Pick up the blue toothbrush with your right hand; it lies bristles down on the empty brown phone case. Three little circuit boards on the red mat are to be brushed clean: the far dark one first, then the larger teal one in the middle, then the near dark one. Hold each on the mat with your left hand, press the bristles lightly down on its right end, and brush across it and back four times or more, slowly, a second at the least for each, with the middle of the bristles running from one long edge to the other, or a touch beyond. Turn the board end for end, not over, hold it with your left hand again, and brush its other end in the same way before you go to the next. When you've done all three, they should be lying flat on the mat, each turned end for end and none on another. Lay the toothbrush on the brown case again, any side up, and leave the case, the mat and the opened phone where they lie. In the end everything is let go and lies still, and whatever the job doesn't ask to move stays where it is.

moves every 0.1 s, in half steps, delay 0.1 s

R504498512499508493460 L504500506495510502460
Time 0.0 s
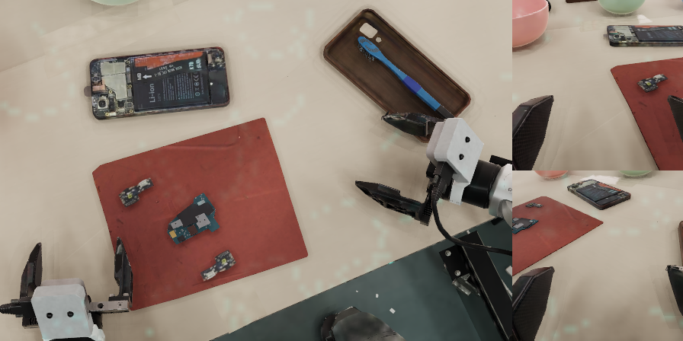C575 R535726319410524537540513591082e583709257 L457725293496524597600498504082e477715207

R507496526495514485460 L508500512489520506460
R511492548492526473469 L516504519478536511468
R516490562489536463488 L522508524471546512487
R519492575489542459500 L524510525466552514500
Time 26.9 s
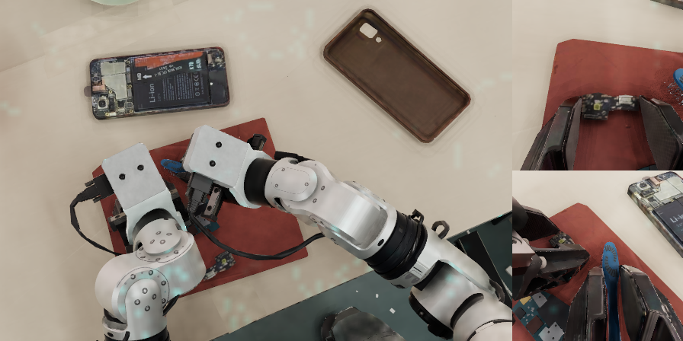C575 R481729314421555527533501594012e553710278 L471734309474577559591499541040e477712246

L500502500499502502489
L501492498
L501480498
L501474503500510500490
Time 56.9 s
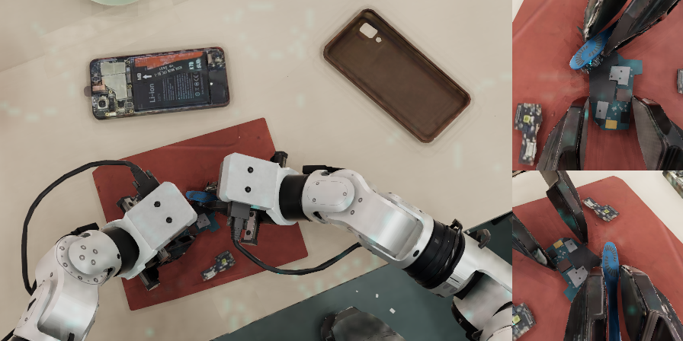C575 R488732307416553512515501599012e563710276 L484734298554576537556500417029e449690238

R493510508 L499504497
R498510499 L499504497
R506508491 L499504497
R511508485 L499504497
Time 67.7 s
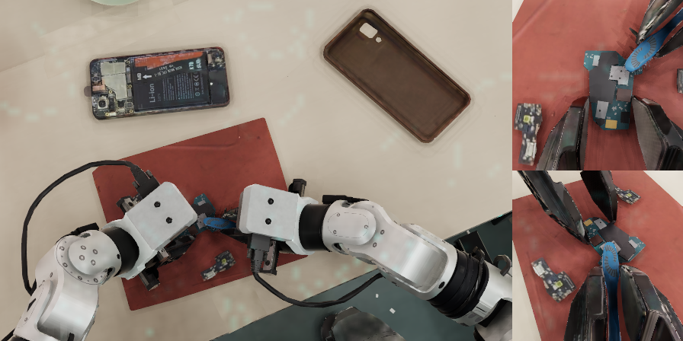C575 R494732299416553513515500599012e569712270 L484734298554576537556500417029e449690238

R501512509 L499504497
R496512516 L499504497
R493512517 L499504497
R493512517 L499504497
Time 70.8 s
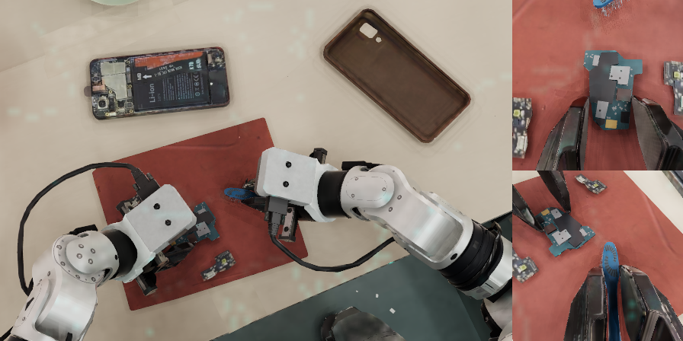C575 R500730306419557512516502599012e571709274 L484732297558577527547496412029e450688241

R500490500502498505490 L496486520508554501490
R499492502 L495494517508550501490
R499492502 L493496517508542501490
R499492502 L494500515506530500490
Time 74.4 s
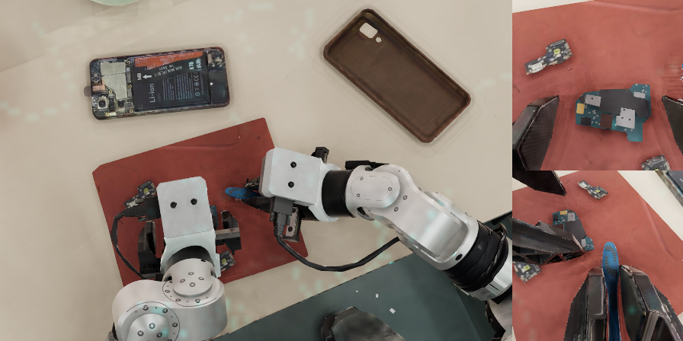C575 R500729307418555512516501599012e572709274 L485732301492577563599500512073e471712240

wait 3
L500502496
L500504489
L499508491
L500514496
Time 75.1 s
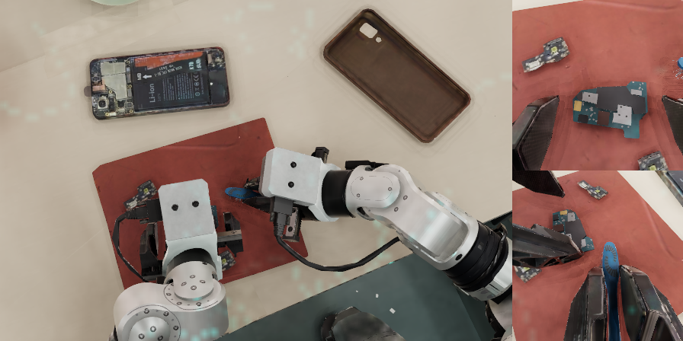C575 R500729307418555512516501599012e572709274 L486732300493577563599499512073e471712240

L496518498
L496522498
L496514498
L494508498
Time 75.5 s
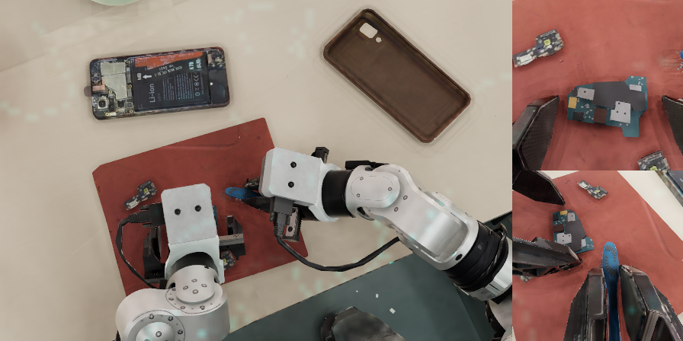C575 R500729307418555512516501599012e572709274 L486734300493577563599499512073e471713239

L494506498
L494506498
L495506496
L495506496
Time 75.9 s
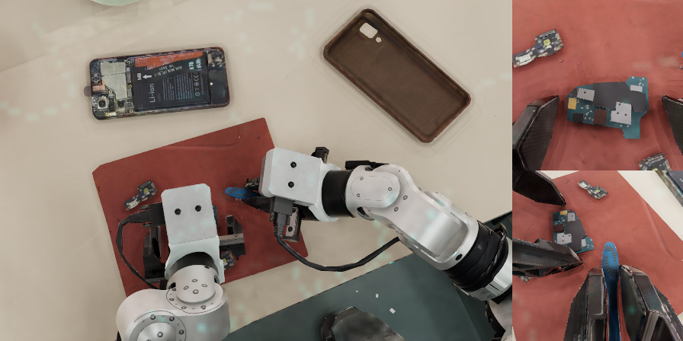C575 R500729307417555512516501599012e572709274 L486734300493577563599499512073e471713238

L494504498
L496504498
L496504498
L496504498499500502490
L497504497500500500490
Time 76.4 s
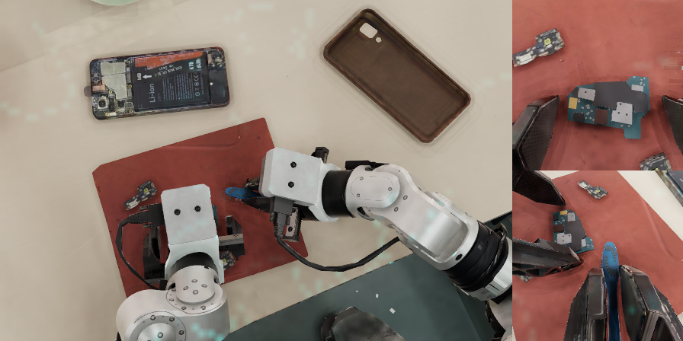C575 R500729307417555512516501599012e572709274 L486734300493577564599499512070e471713238

L497504497500500500487
L499504497499500502491
L499504497497502501485
L501504498497502501488
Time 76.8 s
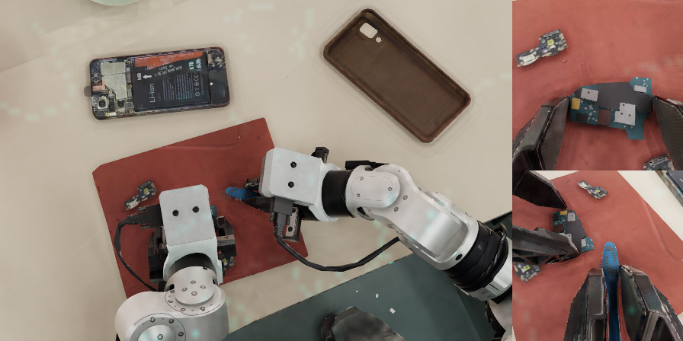C575 R500729307417555512516501599012e572709274 L486734300493576564599499512058e471713238

L501504498498502499489
L501504498498500499489
L501504498498500499489
L499492497
L502480496
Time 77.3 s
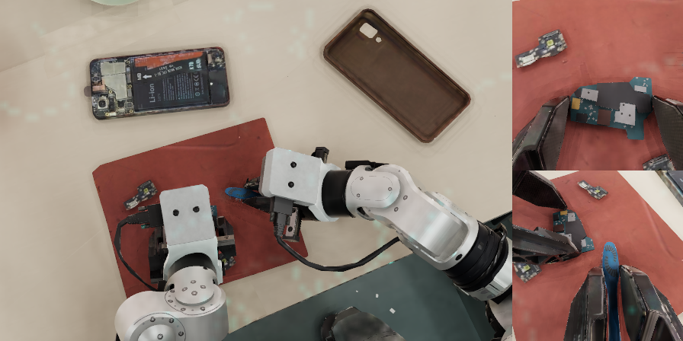C575 R500729307417555512516501599012e572709274 L485734300492577563599501512058e470712238

L503476499498510499490
L510474506502520496490
L510482508503536497490
L510488508502546496490
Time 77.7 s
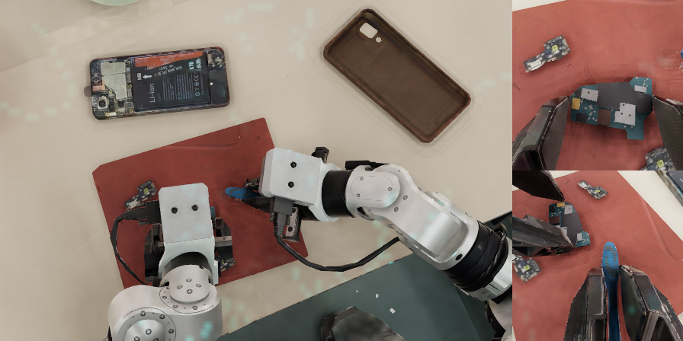C575 R500729307417555512516501599012e572709274 L486732300499578563600500501058e467710239

L505492509503554499490e437452500
L504492510503560499490e431438500
L505494509503564499490
L516492509504566495490
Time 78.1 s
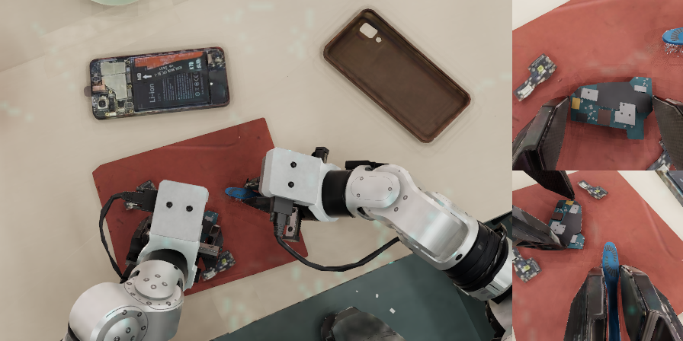C575 R500729307417555512516501599012e572709274 L487732300525578557592499461058e456700239

L509492510503564497490
L509492510503564497490
L504492510504566500490
L503494510504566500490
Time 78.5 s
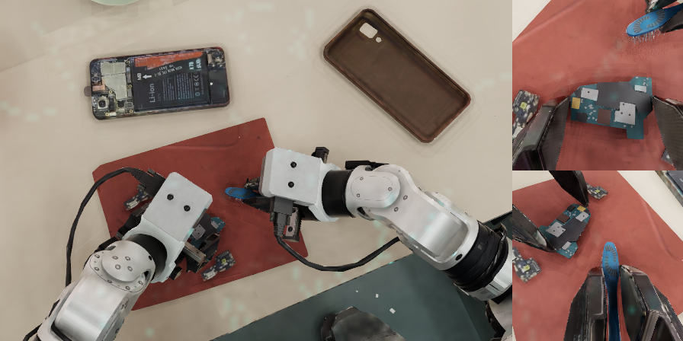C575 R500729307417555512516501599012e572709274 L488731300544578545573497432058e451691241

L501494509504566500490
L498496510504564500490
L496494509506560500490
L498494510506556500490
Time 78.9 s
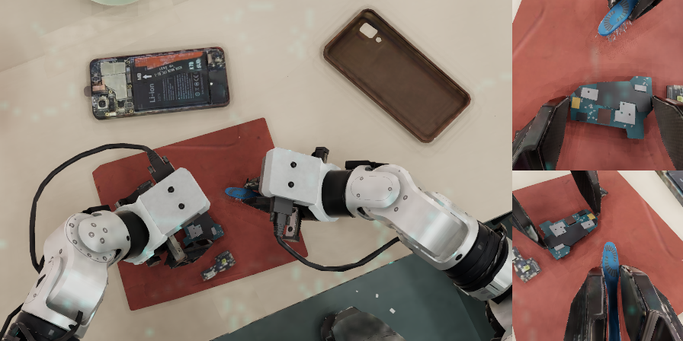C575 R500729307417555512516501599012e572709274 L488732300559577524542496409058e451688245

L495494511506546500490
L495496511506538500490
L494496510506528500490
L495496511507520499490
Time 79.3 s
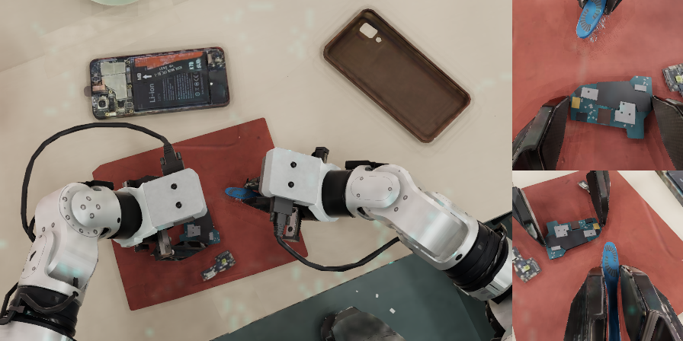C575 R500729307417555512516501599012e572709274 L488734300563577509518497402058e454688250

L497498512505510498490
L498502510
L500502511
L500500511
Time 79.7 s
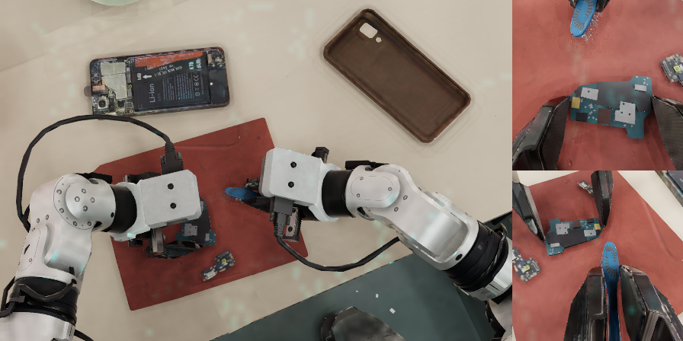C575 R500729307417555512516501599012e572709274 L487734300565576506511498401058e455689252

L503498510504496502514
L503494510504496502514
L503478510502496501510
L500462511
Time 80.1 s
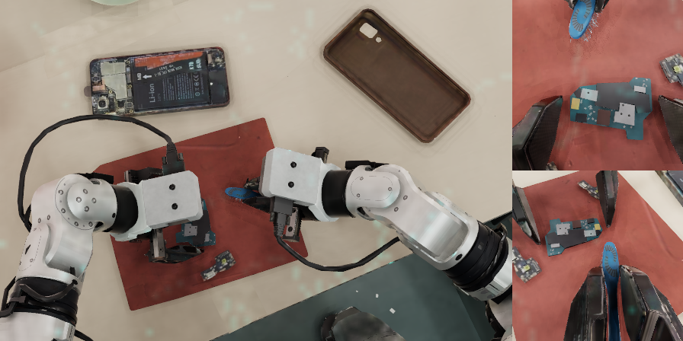C575 R500729307417555512516501599012e572709274 L488734299564577506512497401070e454688250

L496462509503480499500
L495464511505466498500
L498470510508440497500
L499476508506422496500
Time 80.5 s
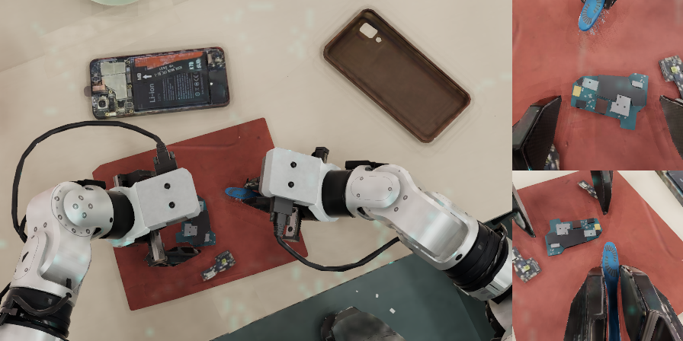C575 R500729307417555512516501599012e572709274 L485732299558578521538497407070e451687245

L498476504506412496489
L499474502505410498489
L498474499506408500494e518560473
L497474497506408500500e546592488
